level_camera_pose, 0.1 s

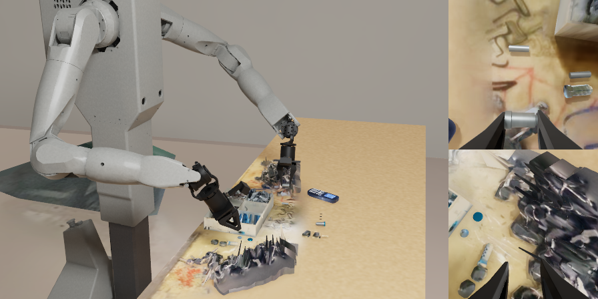R 35 765 1419, 55 82 15, 26 0 -96, 29. L 240 816 1855, -6 94 -32, -98 0 19, 29. Base. Camera 874, 0 34 94, 100 0 0
R509691605555582515526500404029 L560704714494594468402500519029 B500500500

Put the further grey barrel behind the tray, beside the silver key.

R509691605555582515527500404029 L560704713494594468402500519022
